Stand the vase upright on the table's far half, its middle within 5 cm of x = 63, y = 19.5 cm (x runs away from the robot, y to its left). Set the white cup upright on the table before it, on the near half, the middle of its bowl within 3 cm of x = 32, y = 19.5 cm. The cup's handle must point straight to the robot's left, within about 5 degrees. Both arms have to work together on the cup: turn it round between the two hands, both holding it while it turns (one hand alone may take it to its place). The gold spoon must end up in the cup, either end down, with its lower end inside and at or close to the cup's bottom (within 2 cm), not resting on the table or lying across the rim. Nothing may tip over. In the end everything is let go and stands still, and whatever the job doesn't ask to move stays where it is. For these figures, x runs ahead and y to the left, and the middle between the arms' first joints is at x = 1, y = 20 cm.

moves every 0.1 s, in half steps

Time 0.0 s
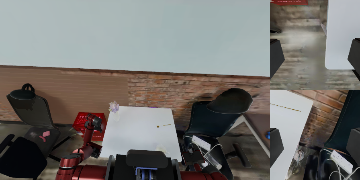C545 R628768335505539592595469507078e620732202 L410764365499600499600501494078e406743321

R496500500498494498500 L508500510502500500500
R490500498498488498500 L517500517504500500500
R492500498498490498500 L513498511
R494500498498490498500e558488503 L513498513504500500500
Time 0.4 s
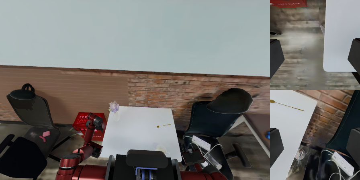C545 R626768334500540592594469514078e628731202 L413764368499600502600501494078e407742322

R490500498498486498500e574482507 L517500519506498500500
R490502498496484494500 L519500519506498502500
R490500498496484496500 L521498519
R492500498498490498500 L513498511
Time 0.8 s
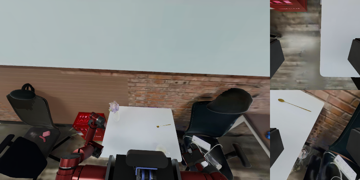C545 R624768334491542590591467524078e641727204 L417764372498600505600502495078e409742323

R494500498498492498500 L513498513504500500500
R492500498498490498500 L517500517506500500500
R490500498498488496500 L519500519506500500500
R490500498496486496500 L519498519506498500500
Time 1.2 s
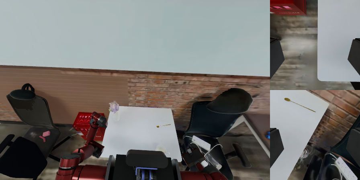C545 R622768333485544588589466532078e648725206 L420764375499600509600502495078e410741324

R492500498496486498500e555480519 L519498519
R494498500498490498500 L517500517504500500500
R492500500498490496500 L517500517506500500500
R490500498498488498500 L519500517506500500500
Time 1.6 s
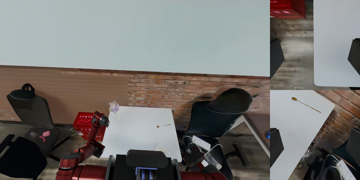C545 R620768333478547586585466540078e657721209 L424763379499599513600502496078e412741325

R492498498498488498500 L521498519506498502500
R492500500498488498500 L521498519506498502500
R490500500498486498500 L521500519506500500500
R494500498498488496500e539478524 L517500517506500500500
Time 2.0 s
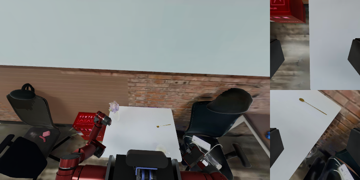C545 R619768333471548582580466549078e665717214 L428763384498598518600502497078e414740325

R492500498498488496500 L517498517508498500500e520504497
R490500498496486496500 L519498519510498500500e522506493
R490498498496486496500 L523500517510500500500
R488498499498484496500 L521500517512500501500
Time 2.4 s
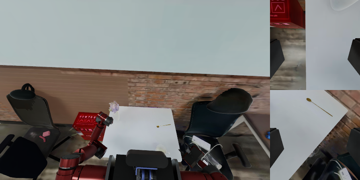C545 R616768332464552578574465558078e673712220 L432763388498597526600503498078e417741324

R490500500498486498500 L519500515510498502500
R488500499496482496500 L519500513512498499500
R482500497494474494500 L521500515518498499500
R486500499496478494500 L517502511516498501500
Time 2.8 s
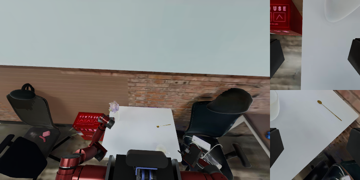C545 R613769331454555570564466569078e681705230 L436762391497593537600503500078e418743322

R484500499496474494500 L516502507518498501500
R476500497492468494500 L516500507524498501500
R480498499494466490500 L516502505526498501500
R480498501496464490500 L514504505526498501500
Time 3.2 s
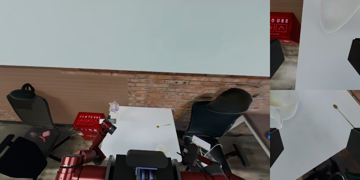C545 R608770330443560556547468582078e688697243 L440761393496586551600503502078e417748316

R482496503494464490500 L514504503524496501500
R486492511496466490500 L514504503524496501500e502528456
R486494511495464488500 L516502503524498503500e502526454
R487494515497464488500 L516504501524498501500
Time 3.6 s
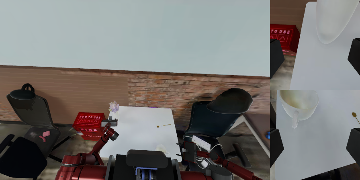C545 R603770327434567534522473594078e689695256 L443761395494574567600504505078e417753308

R476494511498466494500 L516504503524498501500
R472496503496466494500 L514504503524496501500
R472498499496472494500 L512504503522498501500
R472500497496476496500e488536545 L510506502518498501500
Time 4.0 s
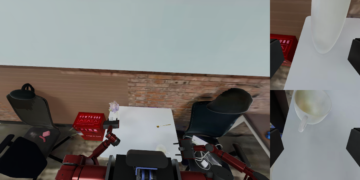C545 R597770327432572513494477597078e688703268 L446761397492558581600502509078e414758299

R472502495496476496500e486536545 L510504502516498501500
R468502493496480498488 L508504502514498501500
R470502493496482498488 L506504502512498501500
R472504491496482498500 L508502502510500502500
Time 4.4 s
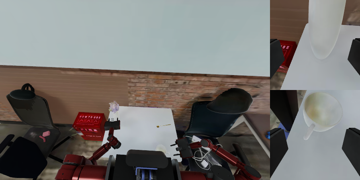C545 R592771325432574501481481596067e685708275 L448761397490550586599502510078e413759296

R472502493498484498500 L508502502512500501500
R482502495498490498500 L504502500508498502500e507506482
R484502495498490498489 L502504500504498502500e511506481
R478504491498488498489 L506502502508500500500
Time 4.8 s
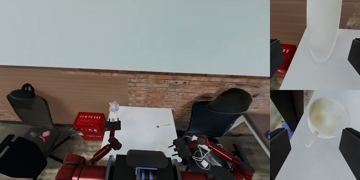C545 R587772323434575492470483594058e682711283 L449760398489543590599502511078e414760292

R472504491498488498500 L506502502510500500500
R473504489498486498500 L504502502508498500500
R476504491498488498500e479526527 L504502502508498500500
R480504495498490498500e481526519 L504502500506500502500
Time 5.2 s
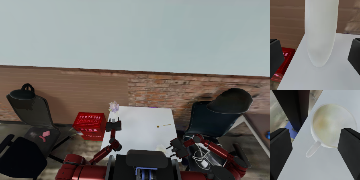C545 R582773321437576485461486591056e679714289 L450760398489537592599501512078e413760290

R480502493498492500489 L504504500504500502500
R482502493498492498489 L504502502506500500500e509502488
R484504493498492498500 Le509504486
R484502495498492500500 L502502498504498500500
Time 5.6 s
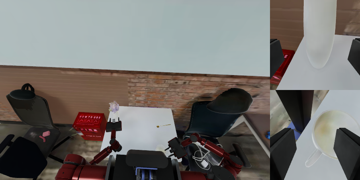C545 R579774320438576480456488589046e676716293 L451760399488533594599501512078e414761289

R486502495498492500500 L504500500
R486502495500494498500 L504502500502500500500
R488502497500494498500e484518507 L502500502504500500500
R490500496e486522505
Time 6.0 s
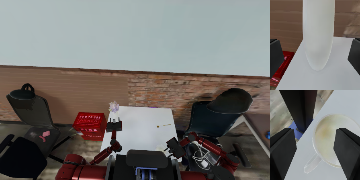C545 R577775319440577477452489587046e673718295 L451760399488531594599500513078e414761288

R488502495498496500500
R492502494 L502502500502500500500
R494500498
R494500498500498500494
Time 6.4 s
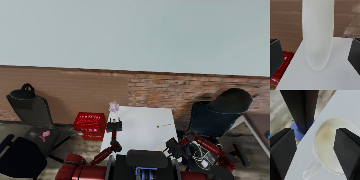C545 R575775318441577475450490586044e671720296 L451760399488530595599500513078e414761288

R494500498498496500494 L502500500504500500500
R494500498
R494500498500498500500 Le510502492
R494500498e490514500 Le510502492
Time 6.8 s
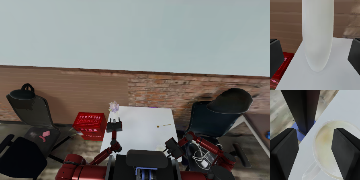C545 R574775318442577473448490585040e670720298 L452760399488529595599500513078e414761287

R496500498500496500500e490516500 L502500500502498500500
R494502496
R494502498
R494500498500498498500 L502500502504500500500
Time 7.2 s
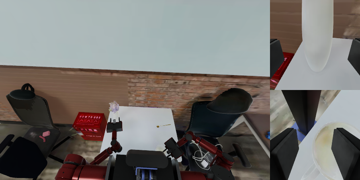C545 R573776317442577472447491584040e669722298 L452760399487528595599500513078e415761287

R496500498
R496500498500498500500
R496500498
R494500498498496500500
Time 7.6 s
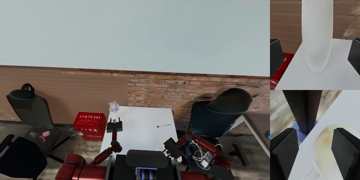C545 R572776317443577471446491583040e668722299 L452760399487527595599500513078e415761287

R496500498 L502500500504500500500
hold
Re496510496
Re496510496
